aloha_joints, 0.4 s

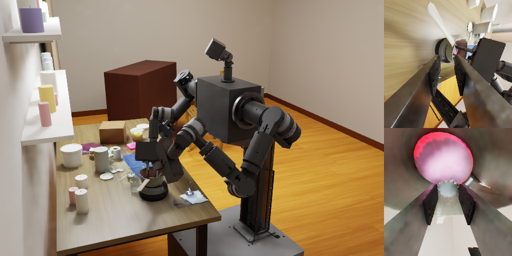R joints 145 -100 28 88 39 -86 17, 467 4 105, 26 46 -85, -86 51 1, 29. L joints -131 -76 122 -106 -70 94 -59, 484 157 207, 0 -70 -72, 0 -72 70, 19. Torso joints 503. Base. Head -32 60. Camera 973 1346 861, -44 -83 -34, -88 47 0
[-2.289, -1.320, 2.125, -1.856, -1.222, 1.645, -1.025, 0.23, 2.523, -1.747, 0.497, 1.527, 0.685, -1.500, 0.291, 0.34, 0.503, 0.000, 0.000, 0.000, -0.550, 1.049]

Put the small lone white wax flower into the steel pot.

[-2.289, -1.320, 2.125, -1.856, -1.222, 1.645, -1.025, 0.23, 2.523, -1.747, 0.497, 1.527, 0.685, -1.500, 0.291, 0.52, 0.503, 0.000, 0.000, 0.000, -0.548, 1.046]
